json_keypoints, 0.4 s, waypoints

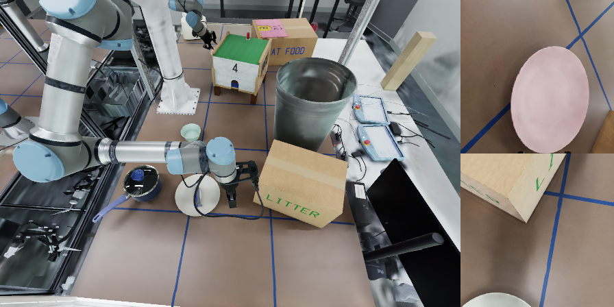R 400 -797 237, 7 2 -100, 18 -98 -1, 88. L 201 475 153, 40 44 -80, 49 64 60, 40. Camera 413 -1126 991, -3 57 -82, 100 5 0
{"right": {"points": [391.7, -799.3, 356.3, 389.9, -744.3, 236.9, 409.7, -850.1, 236.3]}, "left": {"points": [153.0, 422.0, 248.9, 216.0, 493.9, 170.4, 186.6, 455.8, 134.8]}}

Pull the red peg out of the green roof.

{"left": {"points": [249.8, 401.9, 392.0, 305.5, 461.6, 299.1, 280.5, 414.0, 272.8]}}
